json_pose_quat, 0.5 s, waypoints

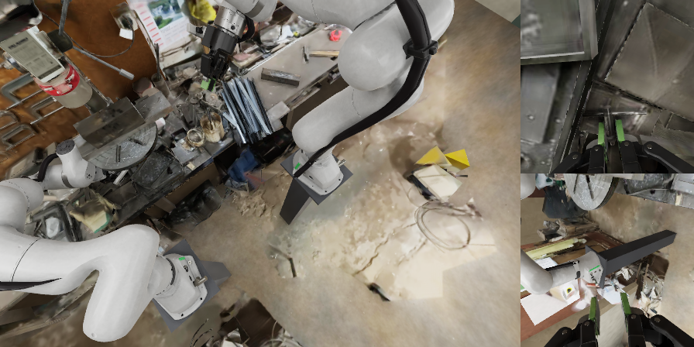R 340 -135 535, -25 75 -61, 19 -58 -79, 30. L 585 353 26, 0 -6 -100, -46 89 -5, 14. Camera -186 79 1179, 27 -22 -94, -64 -77 0
{"right": {"position": [0.340, -0.135, 0.535], "rotation": [0.434, -0.887, -0.142, 0.069], "gripper": 0.030}, "left": {"position": [0.585, 0.353, 0.026], "rotation": [0.005, 0.235, -0.972, 0.027], "gripper": 0.014}}

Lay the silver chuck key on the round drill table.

{"left": {"position": [0.567, 0.371, 0.087], "rotation": [0.006, 0.235, -0.969, 0.081], "gripper": 0.000}}
